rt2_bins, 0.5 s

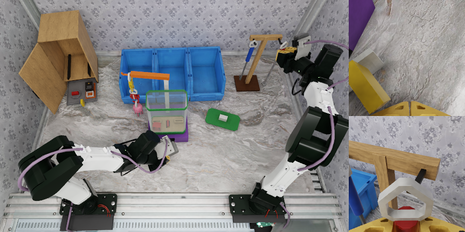R 504 -406 271, 88 42 -23, 43 -90 1, 16. L 176 26 27, 25 -60 -76, -93 -38 0, 0. Camera -153 -5 943, 49 0 -87, 0 -100 0

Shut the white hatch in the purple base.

0 128 128 127 128 128 128 255 136 112 128 129 128 128 255
